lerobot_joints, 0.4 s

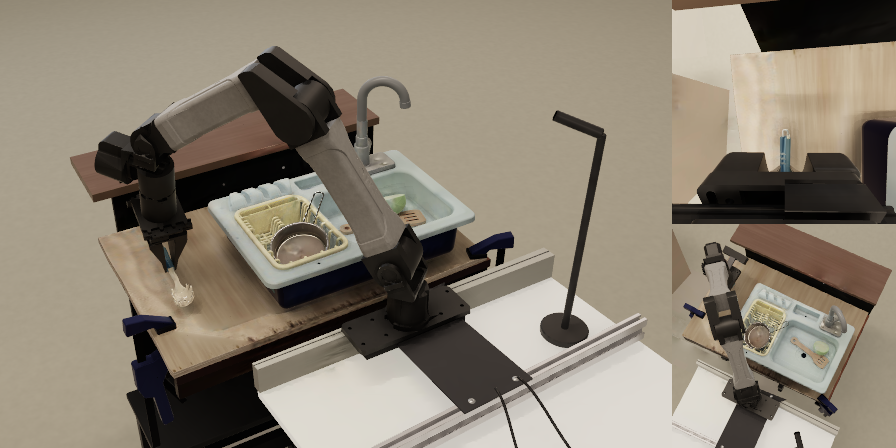R joints 41 123 90 -47 10 45, 314 269 34, 25 -2 -97, -9 -100 0, 12. Camera -832 593 911, 72 -40 -57, -49 -87 0
{"j1.pos": 40.6, "j2.pos": 122.9, "j3.pos": 89.7, "j4.pos": -46.9, "j5.pos": 10.3, "j6.pos": 44.6, "grip.pos": 16}

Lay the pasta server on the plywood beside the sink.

{"j1.pos": 40.0, "j2.pos": 123.7, "j3.pos": 88.5, "j4.pos": -47.3, "j5.pos": 9.0, "j6.pos": 43.7, "grip.pos": 0}
